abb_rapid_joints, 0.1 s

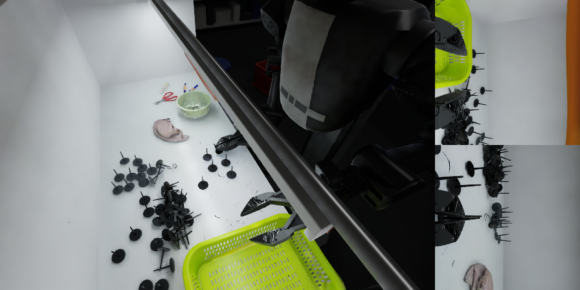R joints 31 -26 39 -93 1 -36 -49, 274 -161 47, 99 -7 -12, -7 -100 0, 4. L joints 44 9 8 -149 11 26 -5, 382 228 207, 95 -16 -27, -17 -99 -1, 56. Camera 531 371 700, -29 -61 -74, -90 43 0
T_ROB_R: MoveAbsJ [31.0,-25.6,38.8,-93.0,0.7,-36.5,-48.5], vmax, fine, tool0;
T_ROB_R: g_MoveTo 3.6;
T_ROB_L: MoveAbsJ [44.2,9.5,8.1,-148.8,11.4,26.0,-4.9], vmax, fine, tool0;
T_ROB_L: g_MoveTo 56.0;

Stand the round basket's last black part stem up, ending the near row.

T_ROB_R: MoveAbsJ [30.4,-25.0,39.0,-91.5,0.8,-37.2,-48.5], vmax, fine, tool0;
T_ROB_R: g_MoveTo 0.0;
T_ROB_L: g_MoveTo 55.8;
